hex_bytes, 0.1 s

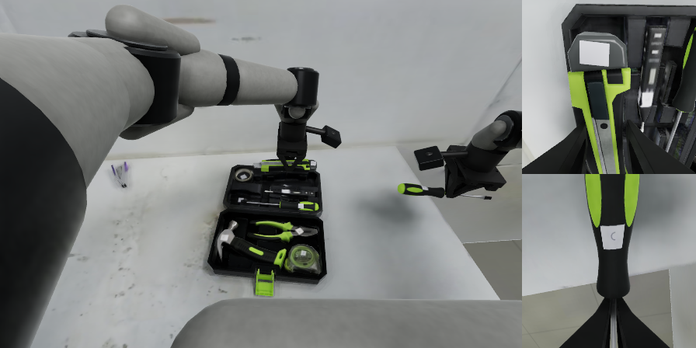R 414 432 367, -1 100 0, 15 0 99, 4. L 70 449 483, 0 100 1, -9 1 -100, 30. Base. Camera 543, 0 71 70, 100 1 0

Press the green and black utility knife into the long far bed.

800800800800800800FFF7FE82B8CD7DF803800FFF800800800
